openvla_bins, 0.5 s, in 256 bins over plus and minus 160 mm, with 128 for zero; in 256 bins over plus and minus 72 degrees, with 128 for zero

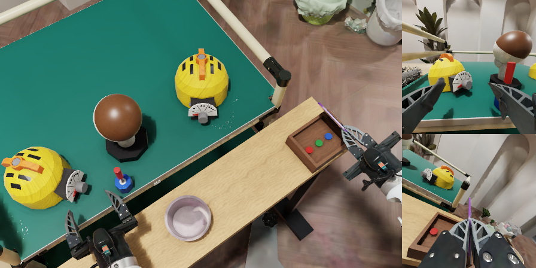R 338 -13 967, -46 -68 58, 71 -67 -23, 4. L -249 161 916, -49 -72 48, 87 -46 20, 85. Camera 964, 0 -43 -90

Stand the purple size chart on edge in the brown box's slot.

160 103 126 103 91 144 0 128 128 128 128 128 128 253
